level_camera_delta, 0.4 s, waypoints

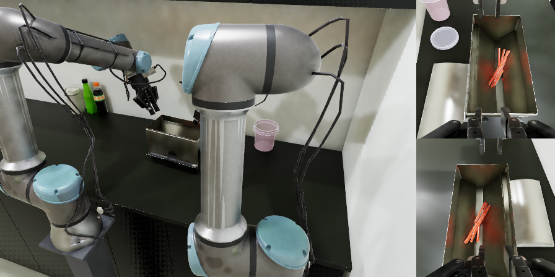R -44 546 976, -38 91 17, 42 0 91, 29. L -233 545 1061, 39 90 -18, -42 0 -91, 30. Camera 744, 0 54 84, 100 1 0

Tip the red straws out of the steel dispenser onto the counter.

R462493429508500518501 L509495406492499483499
